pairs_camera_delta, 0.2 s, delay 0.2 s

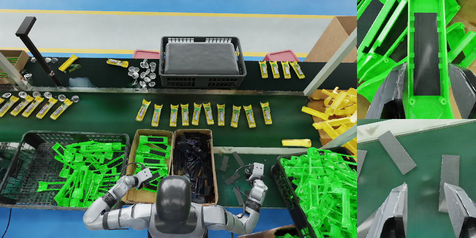R 389 283 1157, 6 -26 96, 98 19 -1, 38. L -164 314 1110, 46 13 88, 48 80 -37, 39. Camera 1197, 1 -51 -86

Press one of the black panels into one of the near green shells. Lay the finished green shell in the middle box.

R: position x=+28 y=+19 z=+2 rotation rx=-1.9 ry=+7.0 rz=+4.8 grip=+1 | L: position x=+0 y=+1 z=+0 rotation rx=-0.2 ry=+0.1 rz=+0.1 grip=-39
